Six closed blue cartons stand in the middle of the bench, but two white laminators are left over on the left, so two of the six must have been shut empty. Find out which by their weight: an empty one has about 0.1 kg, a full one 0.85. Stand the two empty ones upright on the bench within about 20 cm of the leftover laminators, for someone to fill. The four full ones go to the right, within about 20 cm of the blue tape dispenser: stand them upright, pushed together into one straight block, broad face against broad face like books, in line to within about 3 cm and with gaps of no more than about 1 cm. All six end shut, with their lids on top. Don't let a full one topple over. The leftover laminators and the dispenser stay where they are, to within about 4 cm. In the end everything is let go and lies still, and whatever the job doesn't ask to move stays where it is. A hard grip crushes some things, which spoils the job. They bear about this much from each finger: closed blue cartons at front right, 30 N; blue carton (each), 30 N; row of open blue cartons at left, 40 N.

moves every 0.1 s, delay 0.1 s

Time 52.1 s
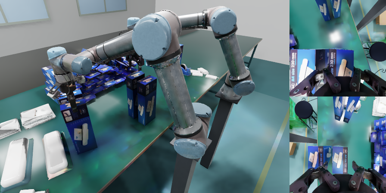C533 R484620511500600500425500566087 L405638423500600500550500414073

R501542504 L501499500500500500509
R501547503 L500492501
R500548502 L500485501
R500540501 L500471501
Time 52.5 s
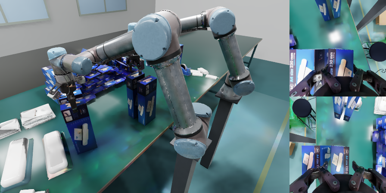C533 R484629511500600500425500566087 L405638423500600500550500414082

R500532500 L499459501
R500521500 L499446501500500500505
R500513500 L499437501500500500505
R500508500500500500485 L499437501500500500505
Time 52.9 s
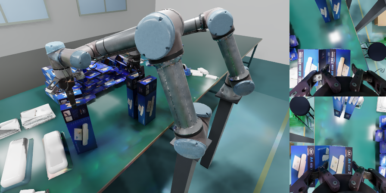C533 R484637512500600500425500566087 L405630423500600500550500414082

R500505500500500500485 L499440501500500500505
R500503500500500500485 L499452501
L499464501
R500495500500500500495 L500476501
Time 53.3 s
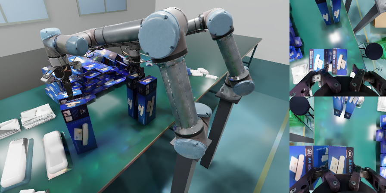C533 R484638512500600500425500566075 L405617423501600500550499414087

R500489500 L500485501
R500483500 L500490501
R500477500 L500494501
R499475501 L499495501
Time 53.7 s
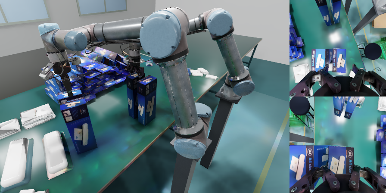C533 R484638512501600500425501566073 L405613423501600500550499414087

R499476500 L499496501
R499481500 L499498501
R499486500
R499490500
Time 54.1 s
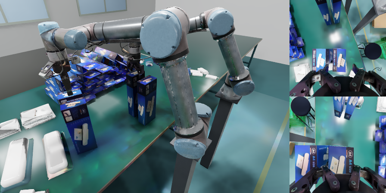C533 R484634512501600500425501566073 L405612423500600500550500414087

R499492500
R499493501
R499494500
R499495500
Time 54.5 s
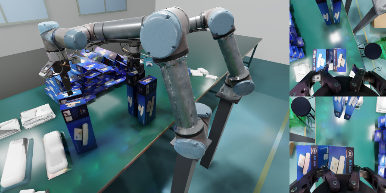C533 R484632512500600500425500566073 L405612423500600500550500414087

R500497500
hold
hold
hold
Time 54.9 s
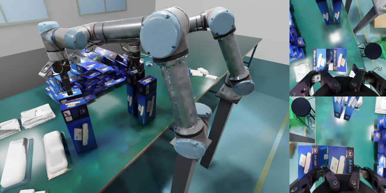C533 R484631512500600500425500566073 L405612423500600500550500414087

R500502500
R500502500
R500502500
R505503507
R511503514
R521503528
R530501540
R542500556
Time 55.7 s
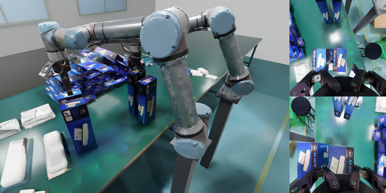C533 R486632515500600500425500566073 L405612423500600500550500414087

R552500568
R561500579
R567499586
R570499591
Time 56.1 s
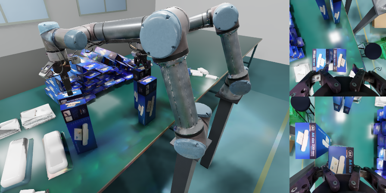C533 R498632530500600500425500566073 L405612423500600500550500414087

R572499593
R573500594500501500500
R574500594
R574500594
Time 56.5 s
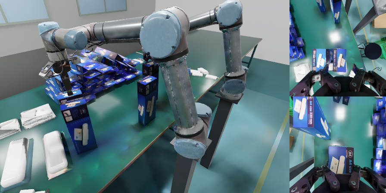C533 R515632553500600500425500566073 L405612423500600500550500414087

R574499594
R574499595500501500500
R574499595
R574499595500502500500
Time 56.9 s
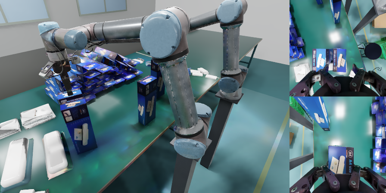C533 R532632576500600500426500567073 L405612423500600500550500414087

R575500594
R575500594
R575500594
R575499594500501500500
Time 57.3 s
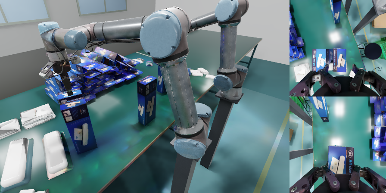C533 R550632599500600500426500568073 L405612423500600500550500414087

R575499595
R577500594501502501500
R578500593
R579500591502501502500
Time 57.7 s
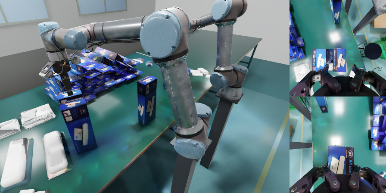C533 R567632622500600500427500568073 L405612423500600500550500414087

R580499590503501503500
R579499590503501503500
R578499591503500504500
R569499587503500503500
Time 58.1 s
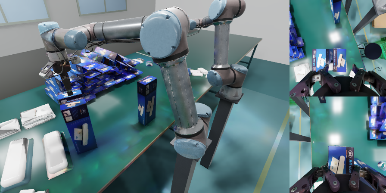C533 R586632644498600502428497569073 L405612423500600500550500414087

R560499584502500502500
R545502573
R533505563
R518510548
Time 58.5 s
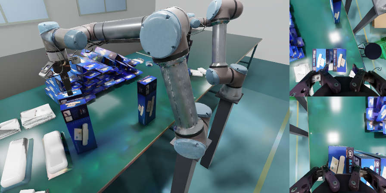C533 R601631664496600504428495569073 L405612423500600500550500414087

R507515535
R501516523
R498516514
R498514508
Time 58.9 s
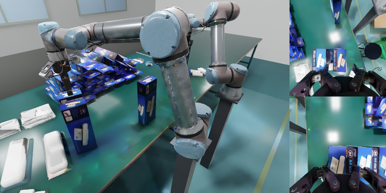C533 R604634673496600504428495569073 L405612423500600500550500414087

R498512505
R499508503
R499506501
R499504500
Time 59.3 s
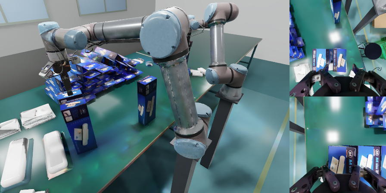C533 R603637675496600504428494569073 L405612423500600500550500414087

R499502500
hold
hold
hold
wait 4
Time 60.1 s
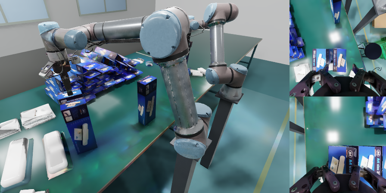C533 R603638675496600504428494569073 L405612423500600500550500414087

R500499500500500500505
R500499500500500500505
R500499500500500500505
R500500500500500500505
R501494499
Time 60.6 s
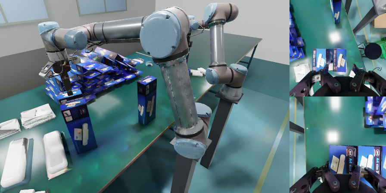C533 R603638675496600504428494569077 L405612423500600500550500414087

R501488499
R501481499
R501475500
R500471500
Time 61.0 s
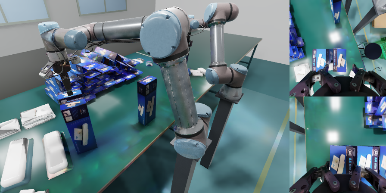C533 R603635675496600504428494569077 L405612423500600500550500414087

R500469500
R499461497500500500510
R497454493500500500510
R490454481500500500510
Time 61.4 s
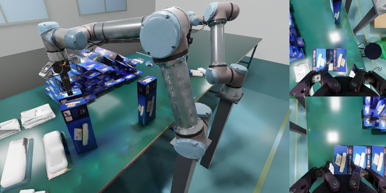C533 R603629675496600504428494569077 L405612423500600500550500414087

R484457470500500500510
R473469449
R464480432
R455491416499499499500
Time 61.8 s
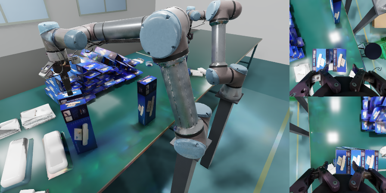C533 R599617668496600504428494569087 L405612423500600500550500414087

R450497406
R447500400
R447502397
R446503395500499499500
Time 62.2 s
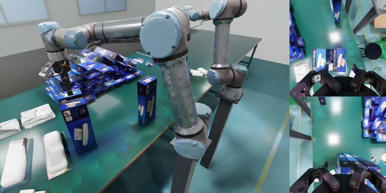C533 R587616647496600503427495569087 L405612423500600500550500414087

R446503394
R446504394499499499500
R446504394
R446504394499499498500
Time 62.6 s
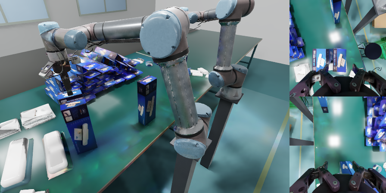C533 R574616621496600503427495568087 L405612423500600500550500414087

R445504394
R445503395
R445503395500499499500
R446503395
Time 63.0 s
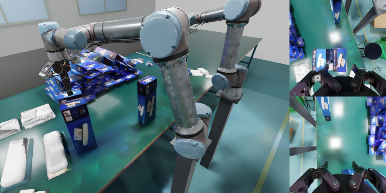C533 R560617596497600502426497568087 L405612423500600500550500414087

R446503394500498499500
R446503394
R446504394
R445504395499499499500
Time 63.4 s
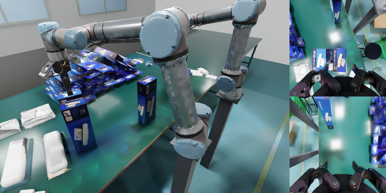C533 R548617573497600502426497567087 L405612423500600500550500414087

R445504395
R445504395499499498500
R445504395
R445504394
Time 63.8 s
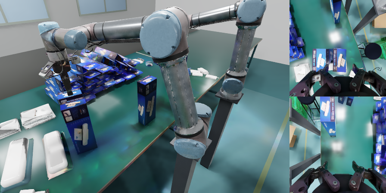C533 R533618545498600501425498566087 L405612423500600500550500414087

R445504395
R445503395
R445503396500499499500
R450503405
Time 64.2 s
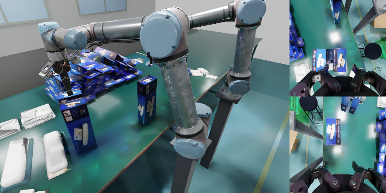C533 R519618519499600500425499566087 L405612423500600500550500414087

R455504414
R465504432
R473503448
R483503467
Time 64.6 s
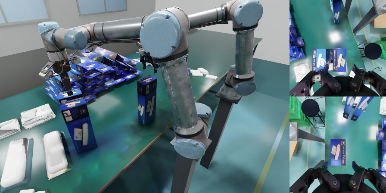C533 R508619498499600500424500565087 L405612423500600500550500414087

R490502481
R495502491
R498502496
hold
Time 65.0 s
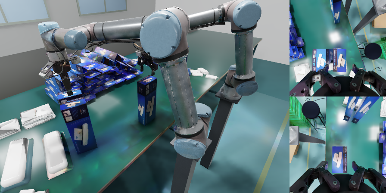C533 R505619492499600500424500565087 L405612423500600500550500414087

hold
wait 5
R501509502
R502519504
R502532505
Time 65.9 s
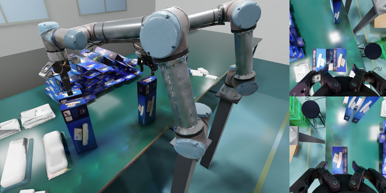C533 R505620491500600500424500565087 L405612423500600500550500414087

R501543505
R501547503
R501547502
R500539501
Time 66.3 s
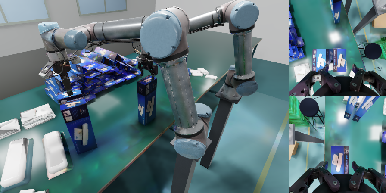C533 R505629492500600500424500565087 L405612423500600500550500414087

R500530501
R500520501
R500512501
R500507500500499500485
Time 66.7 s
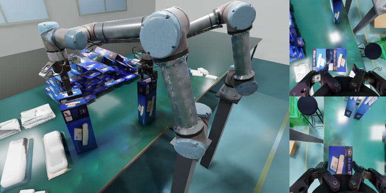C533 R505637493500600500424500565087 L405612423500600500550500414087

R500504500500499500485
R500502500500499500485
hold
R500495500500500500495
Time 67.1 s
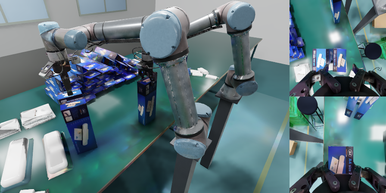C533 R505638493500600500424500565075 L405612423500600500550500414087

R500490500
R500484500
R500478500
R499476500
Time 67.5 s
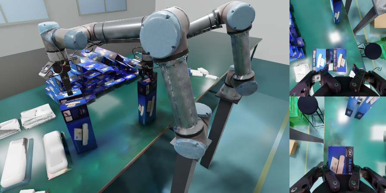C533 R505637493501600500424500565073 L405612423500600500550500414087

R499478500
R499483500
R499487500
R499491500
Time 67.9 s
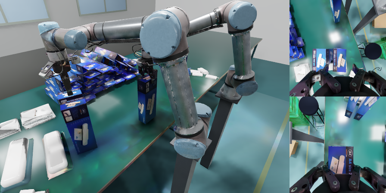C533 R505633493501600500424500565073 L405612423500600500550500414087

R499493500
R499495500
R499497500
hold
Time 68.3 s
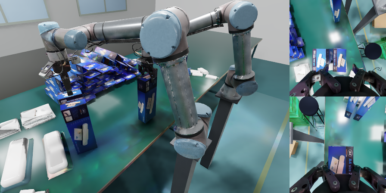C533 R505631493500600500424500565073 L405612423500600500550500414087

hold
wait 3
R505502507
R510502514
R520503529
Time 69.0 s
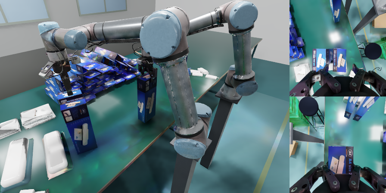C533 R505631493500600500424499565073 L405612423500600500550500414087

R528502542
R540502558
R549501571
R557501583
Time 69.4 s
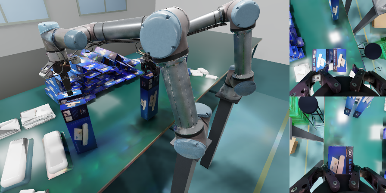C533 R511631502500600500424499565073 L405612423500600500550500414087

R562501590
R566501594
R567501596
R568501597499501500500
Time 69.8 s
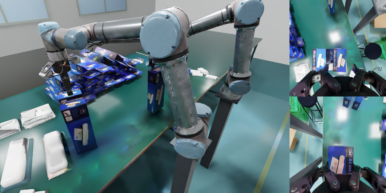C533 R525631524500600501424499565073 L405612423500600500550500414087

R569501597
R569501597
R569500597499502500500
R568500597
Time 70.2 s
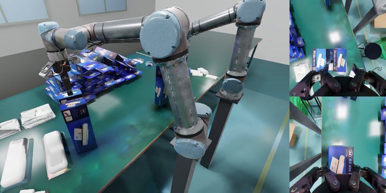C533 R541632548500600500424500565073 L405612423500600500550500414087

R568500597
R569501597500502500500
R569501597
R569501597
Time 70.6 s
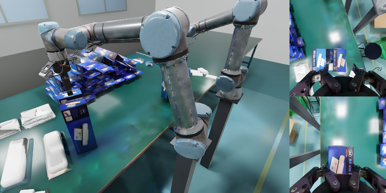C533 R557631572500600500425500567073 L405612423500600500550500414087

R569501598500502500500
R569501598
R569501599
R571500598500502500500
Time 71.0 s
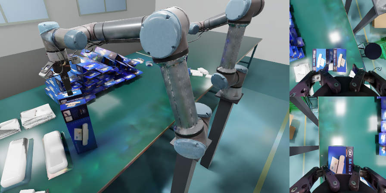C533 R573631596500600501426500568073 L405612423500600500550500414087

R572500597
R575500595501502502500
R577500593502501503500
R577500592502501504500
